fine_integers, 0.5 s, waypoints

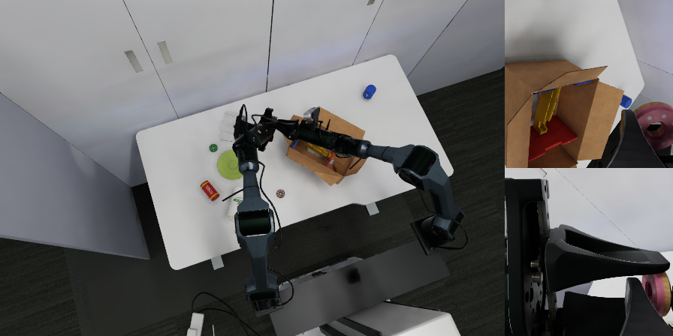R 484 76 296, 67 72 -17, 44 -57 -69, 25. L 493 95 291, 43 -56 -71, 62 -38 68, 33. Camera 48 321 1455, 26 -9 -96, -32 -95 0
48444,7582,29625,-18819,-436,-10995,2488,49274,9547,29096,21205,10444,1861,3283

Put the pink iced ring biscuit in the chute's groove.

48871,7828,28869,-18958,-358,-10836,556,49284,9591,29093,21197,10445,1863,2858
